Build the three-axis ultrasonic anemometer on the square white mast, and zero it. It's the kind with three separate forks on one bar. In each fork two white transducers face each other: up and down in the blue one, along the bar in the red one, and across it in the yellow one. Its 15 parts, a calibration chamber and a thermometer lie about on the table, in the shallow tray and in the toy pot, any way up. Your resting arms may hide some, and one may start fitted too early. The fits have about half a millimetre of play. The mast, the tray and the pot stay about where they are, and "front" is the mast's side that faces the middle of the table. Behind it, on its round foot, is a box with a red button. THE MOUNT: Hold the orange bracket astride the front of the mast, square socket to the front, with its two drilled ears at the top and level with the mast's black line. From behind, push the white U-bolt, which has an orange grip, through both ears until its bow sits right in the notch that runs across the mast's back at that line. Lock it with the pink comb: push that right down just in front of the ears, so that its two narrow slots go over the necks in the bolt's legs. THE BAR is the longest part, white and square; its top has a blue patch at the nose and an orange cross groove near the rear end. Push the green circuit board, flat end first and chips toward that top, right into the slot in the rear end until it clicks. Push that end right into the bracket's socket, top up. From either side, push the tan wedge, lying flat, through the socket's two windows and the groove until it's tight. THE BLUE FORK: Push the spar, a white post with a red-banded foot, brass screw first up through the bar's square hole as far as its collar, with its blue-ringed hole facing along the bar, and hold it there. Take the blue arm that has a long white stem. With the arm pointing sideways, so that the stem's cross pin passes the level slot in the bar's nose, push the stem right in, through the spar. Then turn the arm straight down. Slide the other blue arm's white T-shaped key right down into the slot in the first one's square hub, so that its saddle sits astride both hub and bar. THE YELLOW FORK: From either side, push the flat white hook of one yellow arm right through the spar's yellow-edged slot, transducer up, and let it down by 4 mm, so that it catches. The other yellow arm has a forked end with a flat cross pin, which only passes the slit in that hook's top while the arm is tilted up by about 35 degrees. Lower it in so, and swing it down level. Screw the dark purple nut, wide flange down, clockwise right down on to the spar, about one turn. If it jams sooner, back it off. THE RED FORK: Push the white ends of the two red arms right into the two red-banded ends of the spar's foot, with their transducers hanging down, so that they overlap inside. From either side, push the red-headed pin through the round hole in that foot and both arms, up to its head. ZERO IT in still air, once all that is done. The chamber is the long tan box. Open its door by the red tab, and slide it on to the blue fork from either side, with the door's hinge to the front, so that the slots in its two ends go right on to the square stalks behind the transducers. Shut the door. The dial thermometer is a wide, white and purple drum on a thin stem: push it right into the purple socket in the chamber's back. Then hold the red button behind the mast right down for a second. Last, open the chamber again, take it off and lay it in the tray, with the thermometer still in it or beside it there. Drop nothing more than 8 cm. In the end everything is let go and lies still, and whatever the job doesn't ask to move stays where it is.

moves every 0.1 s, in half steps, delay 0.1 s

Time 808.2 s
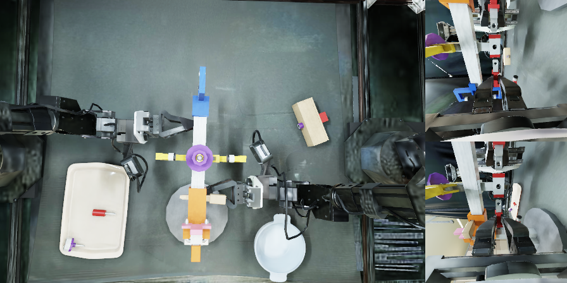C585 R500641236400499507499600498009 L502642271600503494497600500009

L508490496
L506490496
L506490496
L504490494
L504490496
L506490496
L506490494
L504490496
L504490496
L504488494
L504488496
L504490496
L506488494
R500498502 L508486494498500494492
R500498504 L510486491498500494492
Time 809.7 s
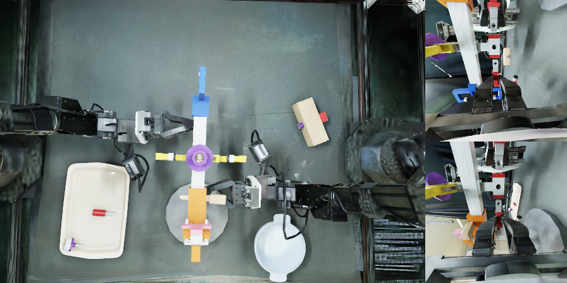C585 R500641236400499506499600499009 L502642271600504494496600500009

R500498506 L507488488498500494492
R500500508 L505488486
R503500510 L505488484
R503500510 L503488484
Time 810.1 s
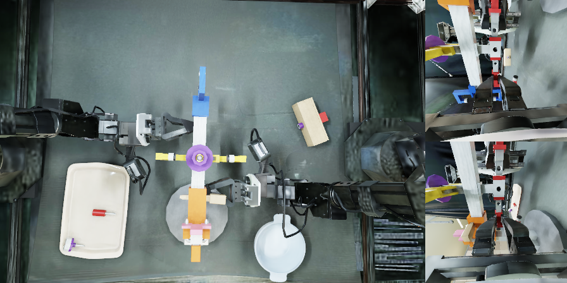C585 R499641237400498506498600499009 L503642270600503494497600499009

R503500512 L501488486
R505498514 L501488484
R507502514 L501488484
R505500514 L499490486
